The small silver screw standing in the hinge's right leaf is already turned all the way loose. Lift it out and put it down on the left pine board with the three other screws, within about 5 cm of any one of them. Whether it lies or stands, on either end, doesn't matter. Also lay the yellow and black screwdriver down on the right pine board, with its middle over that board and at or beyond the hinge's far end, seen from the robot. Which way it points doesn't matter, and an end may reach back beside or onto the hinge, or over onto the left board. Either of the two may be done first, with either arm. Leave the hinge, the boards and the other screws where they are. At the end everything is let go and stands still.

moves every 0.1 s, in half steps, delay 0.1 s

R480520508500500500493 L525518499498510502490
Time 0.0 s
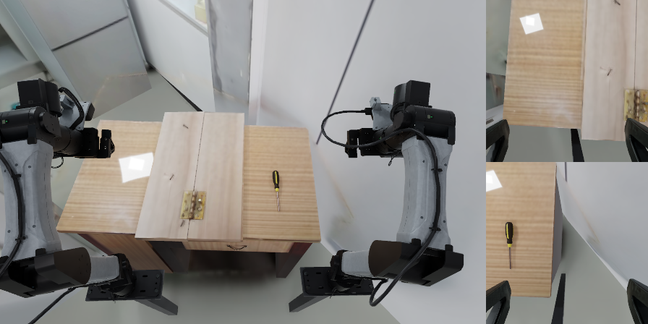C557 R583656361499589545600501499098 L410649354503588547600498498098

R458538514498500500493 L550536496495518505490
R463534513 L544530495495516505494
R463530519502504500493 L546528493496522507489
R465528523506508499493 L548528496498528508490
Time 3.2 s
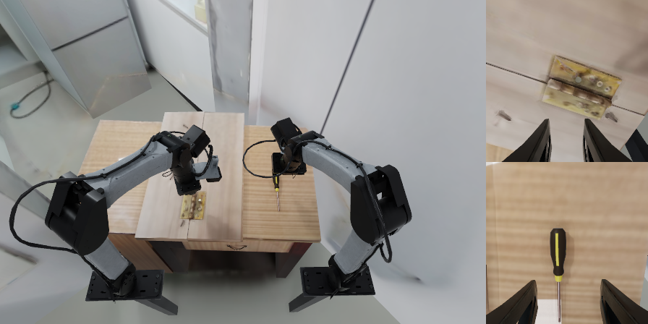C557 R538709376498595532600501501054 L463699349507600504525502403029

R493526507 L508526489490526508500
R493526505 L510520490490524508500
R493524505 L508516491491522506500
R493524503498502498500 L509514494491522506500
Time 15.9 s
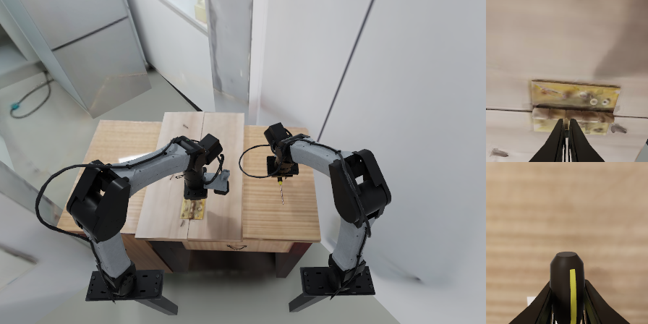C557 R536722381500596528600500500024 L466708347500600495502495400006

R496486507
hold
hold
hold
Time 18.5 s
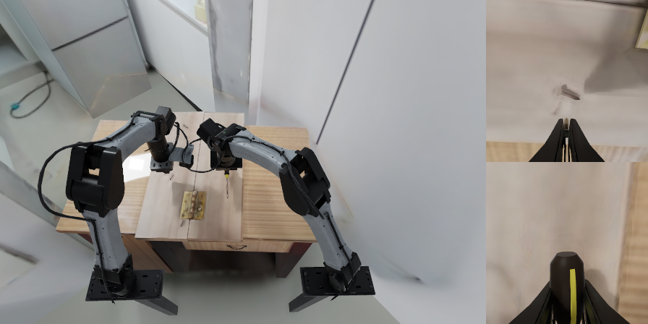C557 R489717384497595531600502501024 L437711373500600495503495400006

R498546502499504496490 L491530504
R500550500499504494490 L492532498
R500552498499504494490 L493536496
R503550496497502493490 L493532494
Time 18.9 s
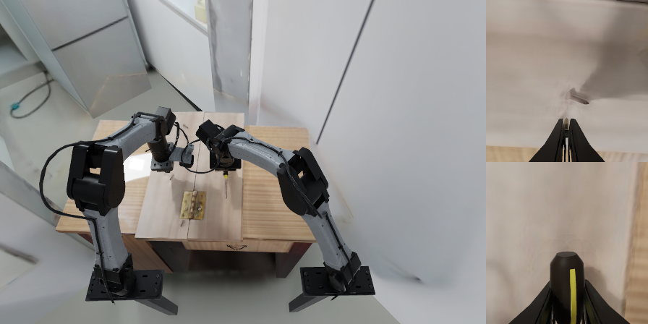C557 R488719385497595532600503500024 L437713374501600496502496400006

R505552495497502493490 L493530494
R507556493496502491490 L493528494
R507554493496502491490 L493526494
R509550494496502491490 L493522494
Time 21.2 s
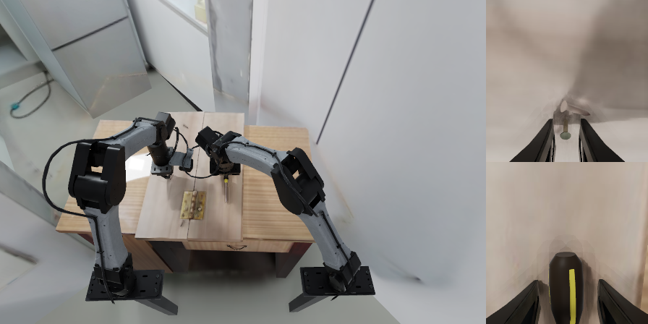C557 R489726385501595532600500499049 L436718374501600494501494400023

R504406493 L499406494
R511388484502500502508 L495394476502500500512
R520378473501500504508 L492390460504500501512
R525390468503500505511 L491410453502500500517
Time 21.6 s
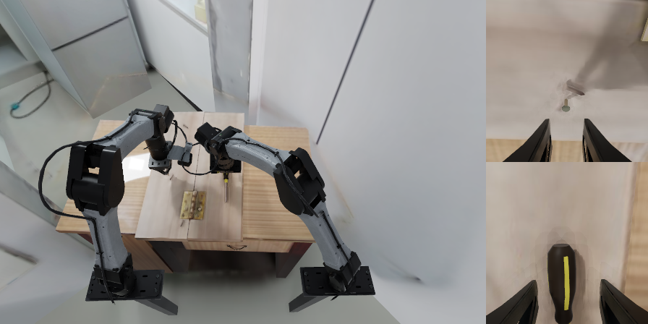C557 R490720383503595530600497499055 L436708373501600494502494400031

R520404472503500507507 L490432457502500500512
R515434479 L494460470500500502506
R509460486 L496476481
R504470489 L497484487
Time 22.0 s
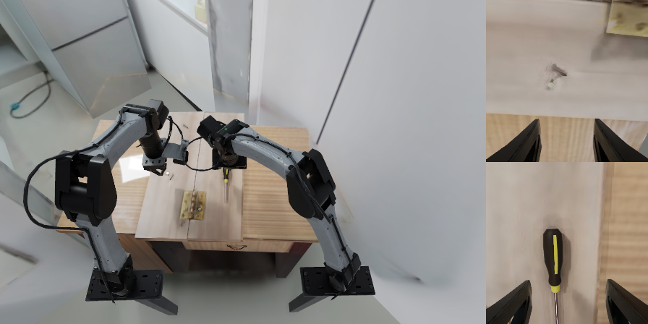C557 R493710381502595531600499499063 L435700369501600495502495400045

R502470492 L498484489
R501470494 L500484492
R499468494 L499484494
R499470496 L499484494
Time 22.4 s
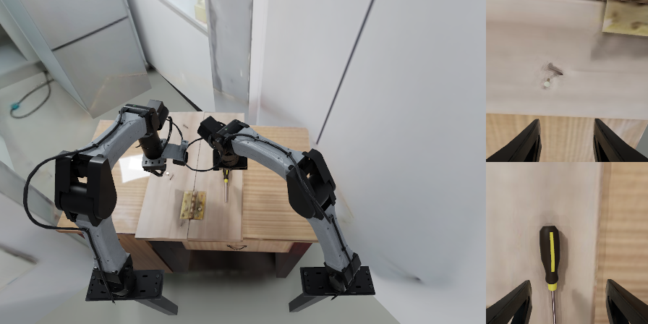C557 R493710380503595530600498499063 L435700368501600494502494400045

R498472498 L498488498
R496482499 L498492500
R498492500
hold
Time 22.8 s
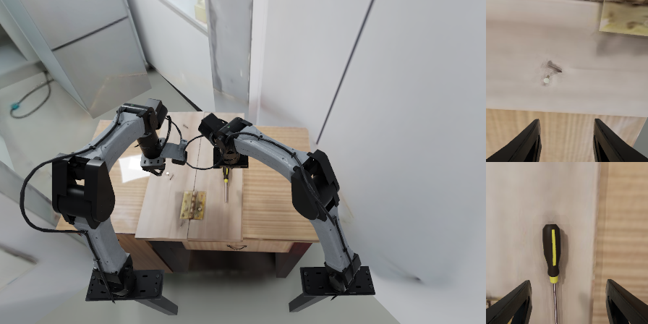C557 R493706379500595531600500499063 L435698367501600495502495400045

hold
hold
hold
hold
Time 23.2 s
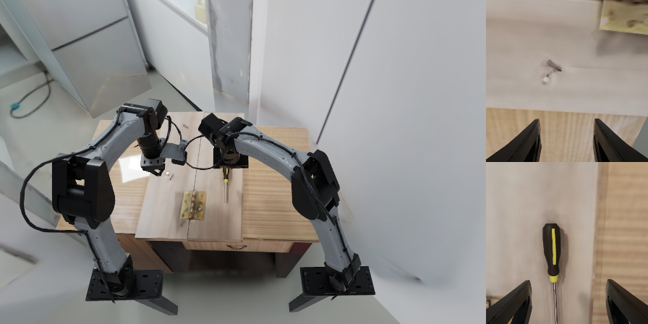C557 R493706379500595531600500499063 L434698367500600495502495400045

hold
hold
hold
hold
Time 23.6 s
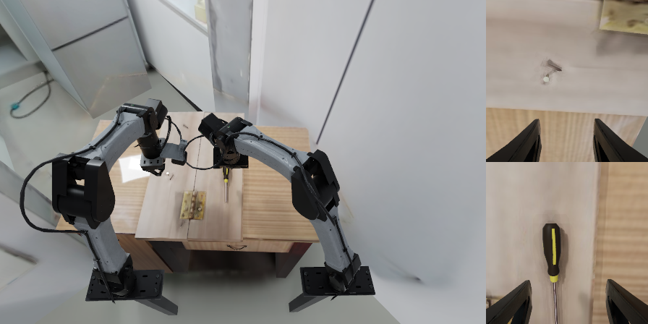C557 R493706379500595531600500499063 L434698367500600495502495400045

hold
hold
hold
hold
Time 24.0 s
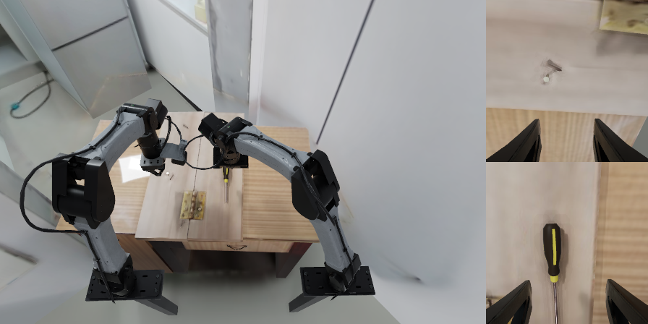C557 R493706379500595531600500499063 L434698367500600495502495400045

hold
hold
hold
hold
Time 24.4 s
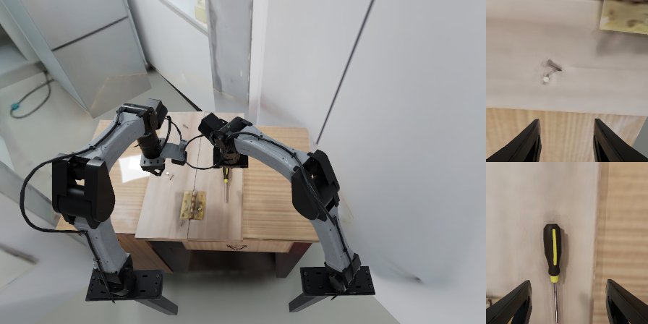C557 R493706379500595531600500499063 L434698367500600495502495400045

done
